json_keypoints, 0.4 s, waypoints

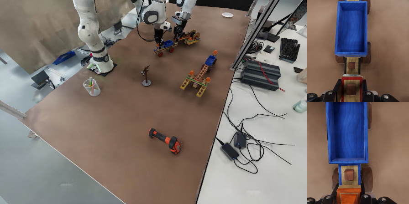R 324 -128 87, 2 3 -100, 87 -49 0, 32. L 415 42 101, -16 -29 -94, -88 47 1, 32. Camera 821 -1087 765, -29 48 -83, 87 49 -2
{"right": {"points": [322.2, -131.9, 207.1, 301.6, -115.2, 87.2, 346.7, -140.7, 87.1]}, "left": {"points": [434.8, 76.9, 214.6, 392.4, 54.3, 101.6, 437.8, 29.9, 101.2]}}

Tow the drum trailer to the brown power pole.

{"right": {"points": [318.8, -135.3, 194.1, 310.8, -127.1, 74.3, 328.1, -137.0, 74.1]}, "left": {"points": [436.4, 74.8, 214.0, 407.9, 44.3, 101.1, 425.5, 34.8, 101.0]}}
